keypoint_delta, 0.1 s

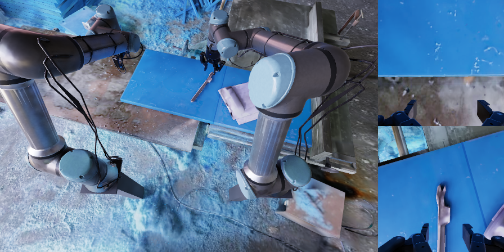R 133 794 728, 0 100 0, 85 0 -52, 53. L -353 823 798, 0 100 0, -27 0 -96, 88. Camera 908, 2 90 44, 100 -2 0

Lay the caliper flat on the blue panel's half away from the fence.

done
